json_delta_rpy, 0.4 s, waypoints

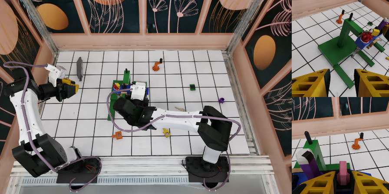R 302 17 219, 97 -9 -25, -11 -99 -5, 17. L 281 290 283, 54 -70 -47, -68 -69 25, 29. Camera -167 -5 967, 49 -1 -87, -1 -100 1

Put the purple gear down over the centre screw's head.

{"right": {"position": {"x": -45.0, "y": -51.8, "z": -2.6}, "rotation": {"roll": 4.6, "pitch": 1.4, "yaw": -3.8}, "grip": 0.18}}
